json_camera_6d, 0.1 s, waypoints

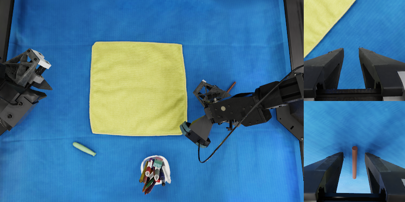R 207 -2 800, 25 -11 96, -78 -61 13, 26. L -255 -23 640, 36 21 91, -67 74 10, 17. Camera 791, 2 -22 -98
{"right": {"position": [0.207, -0.002, 0.800], "rotation": [-0.575, 0.781, 0.242, -0.778, -0.614, 0.134], "gripper": 0.026}, "left": {"position": [-0.255, -0.023, 0.640], "rotation": [0.648, 0.645, -0.405, -0.671, 0.735, 0.096], "gripper": 0.017}}

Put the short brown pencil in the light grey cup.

{"right": {"position": [0.207, -0.003, 0.802], "rotation": [-0.580, 0.777, 0.246, -0.773, -0.620, 0.136], "gripper": 0.025}, "left": {"position": [-0.255, -0.023, 0.640], "rotation": [0.647, 0.644, -0.408, -0.677, 0.732, 0.081], "gripper": 0.017}}
